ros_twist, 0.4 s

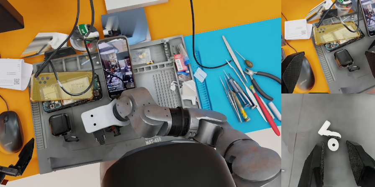R 165 102 17, -9 53 -84, 99 15 -1, 29. L 162 273 173, 74 -33 -59, -38 -92 4, 82. Camera 104 18 698, 17 -4 -98, -21 -98 0

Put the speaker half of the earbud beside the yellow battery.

right_twist: {linear: {x: -0.003, y: -0.001, z: -0.007}, angular: {x: 0.00, y: 0.00, z: 0.00}}
right_gripper: {position: 0.029}
left_twist: {linear: {x: 0.000, y: 0.000, z: 0.000}, angular: {x: 0.00, y: 0.00, z: 0.00}}
left_gripper: {position: 0.082}
